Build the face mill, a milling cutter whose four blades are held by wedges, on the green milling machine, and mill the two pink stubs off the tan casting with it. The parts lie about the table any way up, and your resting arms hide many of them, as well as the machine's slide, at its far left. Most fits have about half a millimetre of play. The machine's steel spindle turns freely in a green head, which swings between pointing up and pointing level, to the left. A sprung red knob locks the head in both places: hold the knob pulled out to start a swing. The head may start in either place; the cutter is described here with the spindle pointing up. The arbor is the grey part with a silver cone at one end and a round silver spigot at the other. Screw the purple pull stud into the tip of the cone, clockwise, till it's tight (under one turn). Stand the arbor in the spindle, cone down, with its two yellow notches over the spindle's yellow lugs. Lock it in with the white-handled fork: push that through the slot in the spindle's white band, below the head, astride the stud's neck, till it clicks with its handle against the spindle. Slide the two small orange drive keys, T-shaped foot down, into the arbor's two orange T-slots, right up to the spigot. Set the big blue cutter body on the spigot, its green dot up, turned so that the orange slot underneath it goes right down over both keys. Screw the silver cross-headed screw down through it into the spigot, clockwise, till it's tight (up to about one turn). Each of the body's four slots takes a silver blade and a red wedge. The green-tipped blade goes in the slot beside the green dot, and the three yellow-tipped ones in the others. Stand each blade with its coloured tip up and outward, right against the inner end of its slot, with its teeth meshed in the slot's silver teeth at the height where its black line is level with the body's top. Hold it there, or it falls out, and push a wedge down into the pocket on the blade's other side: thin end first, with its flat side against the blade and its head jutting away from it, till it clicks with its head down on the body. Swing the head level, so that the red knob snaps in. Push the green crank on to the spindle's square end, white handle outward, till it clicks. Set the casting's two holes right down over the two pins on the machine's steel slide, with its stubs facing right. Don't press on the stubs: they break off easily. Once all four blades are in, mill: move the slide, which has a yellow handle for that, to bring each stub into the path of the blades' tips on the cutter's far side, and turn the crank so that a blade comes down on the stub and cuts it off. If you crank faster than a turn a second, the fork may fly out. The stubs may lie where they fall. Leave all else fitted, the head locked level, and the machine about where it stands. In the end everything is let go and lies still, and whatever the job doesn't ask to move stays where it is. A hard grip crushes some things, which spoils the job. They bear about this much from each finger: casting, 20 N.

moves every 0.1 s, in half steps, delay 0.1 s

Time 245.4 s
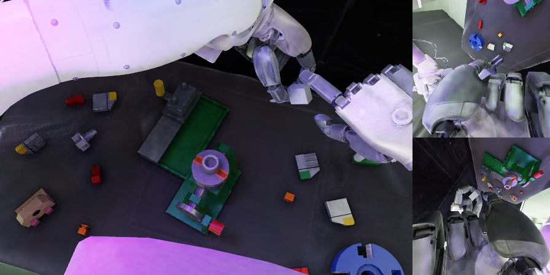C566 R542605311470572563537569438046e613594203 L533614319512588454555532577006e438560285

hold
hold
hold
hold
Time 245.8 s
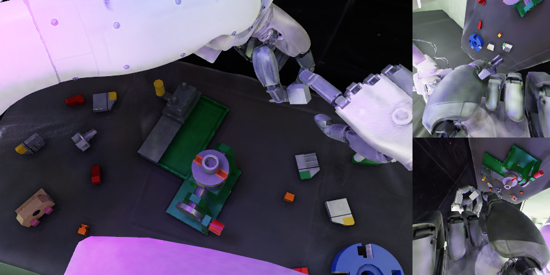C566 R542605311470572563537569438046e613594204 L533614320512588454555533577006e438559285

R497504505502500502500
R494508510
R494508510
R496508509500500502500
R495508507
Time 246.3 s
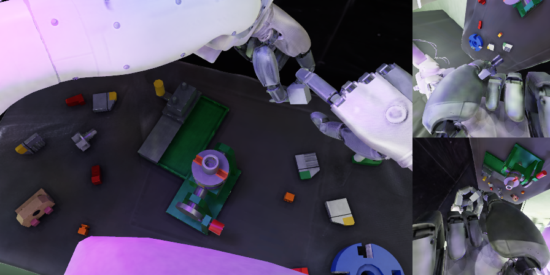C566 R541606313469571564536570439046e613595205 L533614320512588454555533577006e438559285

R495506505500500502500
R497504505
R499506504
R497506505
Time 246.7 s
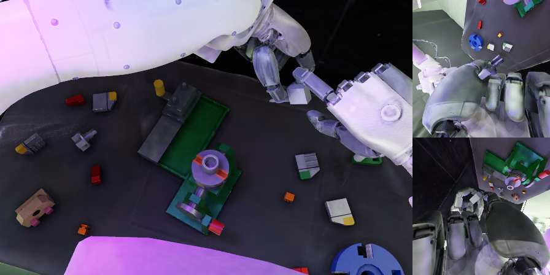C566 R541607314468570564535571439046e612596206 L533614320512588454555533577006e438559285

R497504505
R497504505
R497504505
R497504505
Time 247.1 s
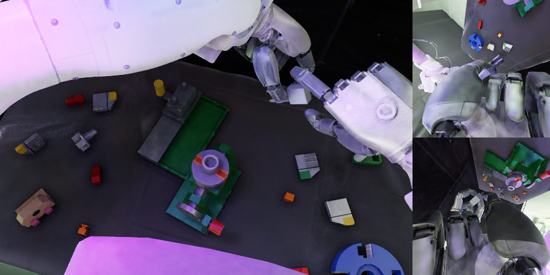C566 R540608315468570564535571439046e612596207 L533614320512588454555533577006e438559285

R499506504
R498504502
R497504503
R497504505
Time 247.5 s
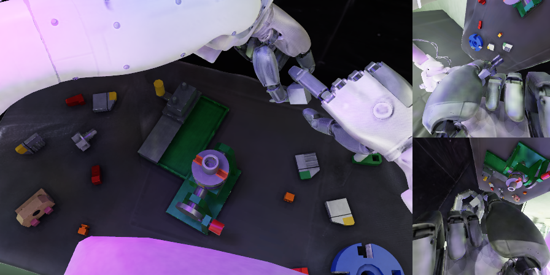C566 R540609316468570564535571439046e612597208 L533614320512588454555533577006e438559285

R499504504
R498504502
R498502500500500500460
R500500500500500500460
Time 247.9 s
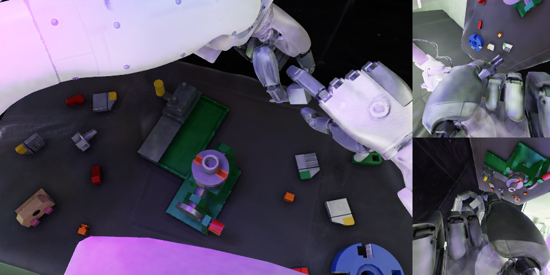C566 R539610317468570564535571439035e611597209 L533614320512588454555533577006e438559285

R500500500500500500481
R500500500500500500482
R500500500500500500482
R500500500500500500482
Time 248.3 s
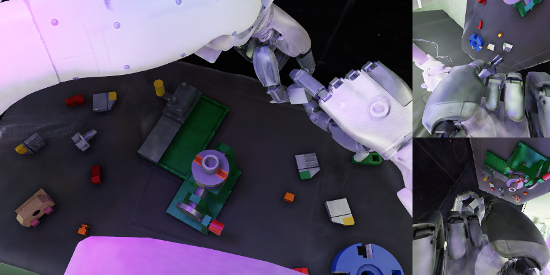C566 R539610317468570564535571439022e611597209 L533614319512588454555533577006e438559285

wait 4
L500500500500500500521
L500500500500500500521
L500500500500500500514
hold
hold
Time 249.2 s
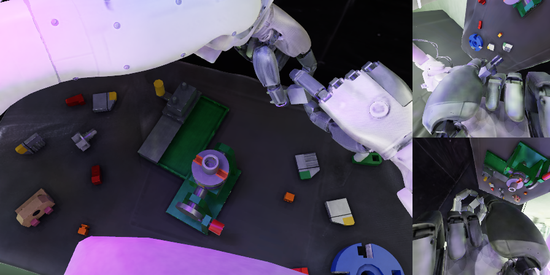C566 R539610317468570564535571439022e611597209 L533614319512588454555533577022e438559285

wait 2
R505504495497500505490 L497488507
R510510488492502510490 L496478511
R511510487490502512490 L498476511
R511510487492502512490 L498476511
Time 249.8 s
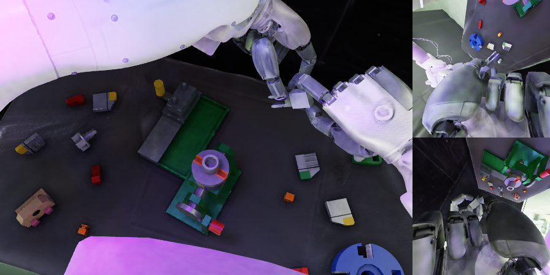C566 R540612315465571561531570436022e612597207 L532611321512588454555533577022e438558285

R511510487492502510490 L496476511
R511510487490502512490 L490480510499498496500
R511512485490502512490 L482486510499494494500e482482492
R513512485490502512490 L478488513501494494500e477482491
